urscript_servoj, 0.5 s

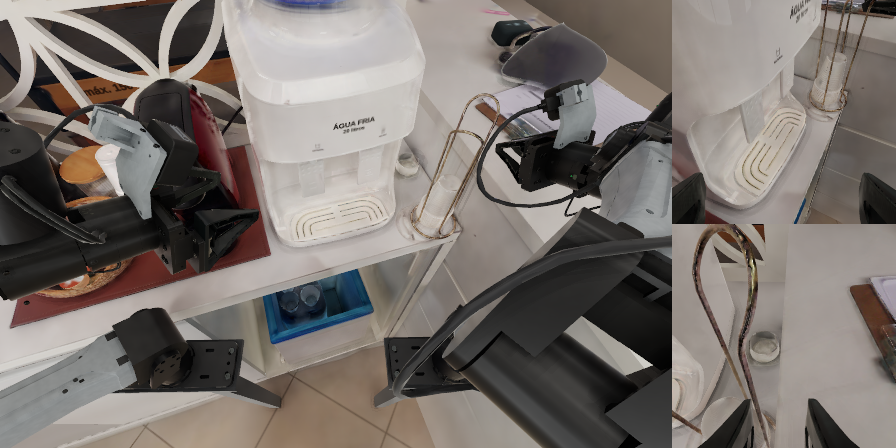R joints -47 64 50 -38 -55 -46, 282 -325 231, 84 31 -45, 34 -94 -1, 28. L joints -47 23 47 -47 -1 0, 135 86 294, 64 -67 -38, -73 -69 0, 77. Camera -89 -38 571, 55 -1 -83, -1 -100 0
servoj([-0.8120, 1.1205, 0.8786, -0.6550, -0.9659, -0.7944]) # right
rq_move(184) # right
servoj([-0.8289, 0.3947, 0.8273, -0.8226, -0.0156, -0.0050]) # left
rq_move(56) # left

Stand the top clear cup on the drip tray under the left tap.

servoj([-0.7404, 0.7019, 0.6676, -0.6656, -0.6504, -0.5034]) # right
rq_move(181) # right
rq_move(57) # left
